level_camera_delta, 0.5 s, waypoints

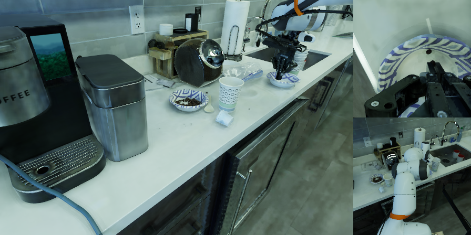R 495 363 926, 0 100 -1, -40 1 92, 7. Camera 404, 1 55 84, 100 -2 0

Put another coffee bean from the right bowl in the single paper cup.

R411377425500450499494
